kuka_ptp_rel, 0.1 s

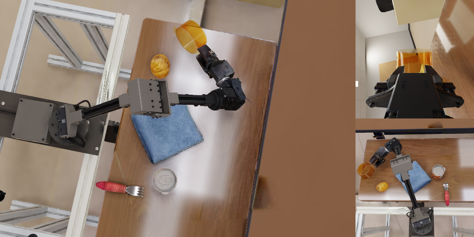R joints 17 51 -14 67 102 -32, 301 244 79, -64 74 -20, 0 -26 -97, 33. Camera 291 -103 1170, -2 15 -99, 99 16 0

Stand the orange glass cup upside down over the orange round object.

PTP_REL {A1 -0.02, A2 0.01, A3 -0.17, A4 0.06, A5 0.09, A6 -11.06}
GRIP(0.0)
